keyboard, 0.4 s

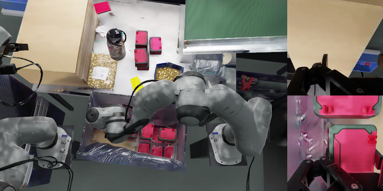R -158 1339 213, 17 98 -2, -11 0 -99, 71. L -542 891 492, -1 88 48, -100 1 -3, 88. Camera 1292, 1 96 30, 100 -1 0

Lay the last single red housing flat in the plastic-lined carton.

R> r41 z16
